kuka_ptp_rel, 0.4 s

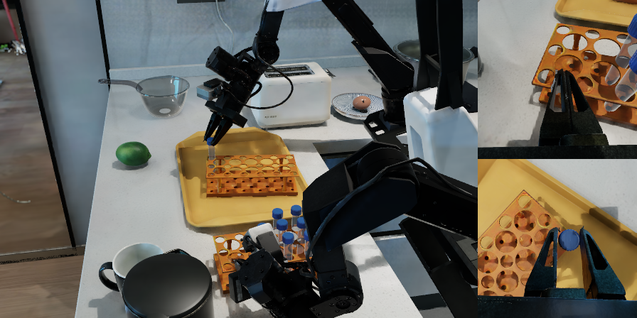R joints 1 116 -57 -23 23 -28, 458 -261 115, 53 39 -76, 60 -80 0, 20. L joints -9 140 -52 -69 -52 34, 430 120 67, 38 -88 -30, -92 -39 -4, 0. Camera 491 745 658, -8 -85 -51, -100 10 0

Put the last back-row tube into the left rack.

R: PTP_REL {A1 -0.05, A2 -5.51, A3 -3.09, A4 8.32, A5 0.08, A6 0.00}
R: GRIP(9.8)
